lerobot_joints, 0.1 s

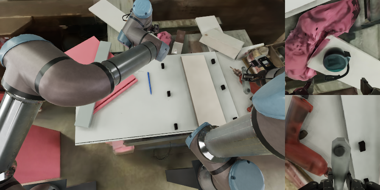R joints 30 -95 142 -160 -69 -40, 408 -602 124, 50 -14 -86, 27 96 0, 27. L joints 46 -35 58 -143 -78 -22, 799 -156 85, 50 -19 -84, 32 95 -2, 87. Camera 70 8 772, 42 -12 -90, -13 -99 7
{"right_j1.pos": 29.6, "right_j2.pos": -95.0, "right_j3.pos": 141.8, "right_j4.pos": -159.5, "right_j5.pos": -68.8, "right_j6.pos": -39.9, "right_grip.pos": 31, "left_j1.pos": 46.0, "left_j2.pos": -34.7, "left_j3.pos": 58.4, "left_j4.pos": -143.3, "left_j5.pos": -77.7, "left_j6.pos": -22.0, "left_grip.pos": 100}

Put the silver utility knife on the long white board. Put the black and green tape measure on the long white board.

{"right_j1.pos": 29.6, "right_j2.pos": -95.0, "right_j3.pos": 141.8, "right_j4.pos": -159.5, "right_j5.pos": -68.8, "right_j6.pos": -39.9, "right_grip.pos": 0, "left_j1.pos": 48.2, "left_j2.pos": -37.3, "left_j3.pos": 61.8, "left_j4.pos": -144.4, "left_j5.pos": -78.8, "left_j6.pos": -20.0, "left_grip.pos": 100}
